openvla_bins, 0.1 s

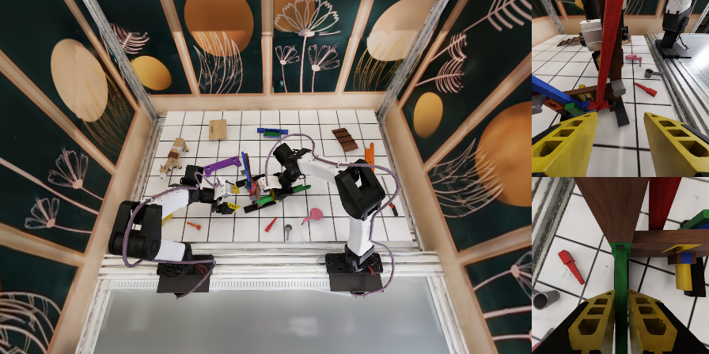R 29 75 989, -46 60 65, -33 -80 51, 12. L -109 85 937, 91 15 38, 7 86 -50, 54. Camera 951, -1 -51 -86

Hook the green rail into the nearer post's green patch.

130 129 129 126 129 127 60 128 128 128 128 128 128 148
